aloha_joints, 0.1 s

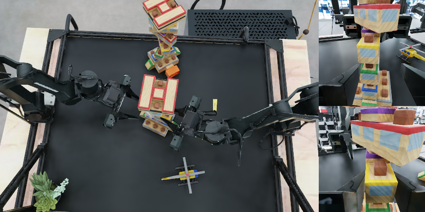R joints 17 102 35 56 39 6, -15 -22 144, 38 91 -14, 92 -39 0, 31. L joints 13 92 20 61 28 6, 2 74 133, -28 -95 -16, -96 28 0, 56. Camera -223 -13 959, 28 2 -96, 5 -100 0
[0.229, 1.599, 0.342, 1.069, 0.491, 0.097, 0.71, 0.290, 1.775, 0.609, 0.982, 0.674, 0.110, 0.39]

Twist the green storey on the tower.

[0.316, 1.770, 0.391, 1.180, 0.652, 0.133, 0.72, 0.290, 1.775, 0.609, 0.982, 0.674, 0.110, 0.00]
